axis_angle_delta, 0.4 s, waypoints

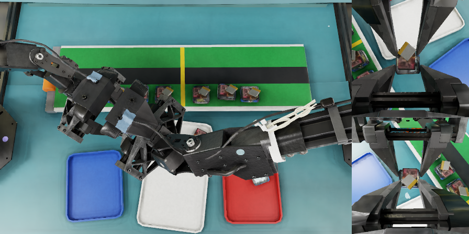R 10 91 117, 37 59 -71, 86 -52 2, 25. L 25 118 94, -34 -57 -75, -86 51 0, 42. Camera -133 0 685, 28 0 -96, 0 -100 0

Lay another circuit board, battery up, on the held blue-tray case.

right position: 0.0 0.5 -0.9; rotation: 0.77 0.63 -0.11 0.8; gripper: 0.0
left rotation: -0.75 -0.54 0.39 0.1; gripper: 0.0
